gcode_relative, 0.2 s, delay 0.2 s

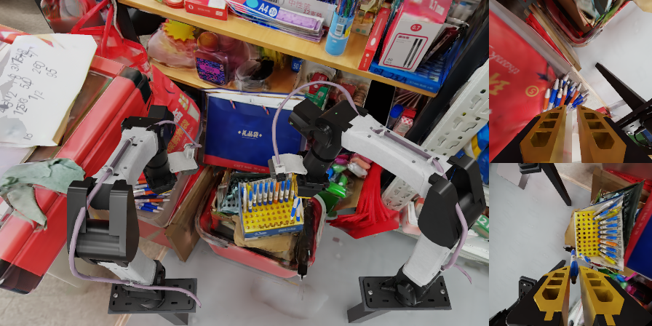R 215 -47 152, -24 30 -92, 97 12 -22, 10. L 262 300 95, -2 9 -100, -90 -43 -3, 12. Camera -158 87 959, 49 0 -87, -1 -100 0

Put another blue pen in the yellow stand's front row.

T1 G91 G1 X-1.6 Y-2.4 Z-3.9 A-0.1 B0.2 C-0.1 S0.0
T2 G91 G1 X0.2 Y3.1 Z-2.6 A-0.3 B0.5 C-0.6 S11.5
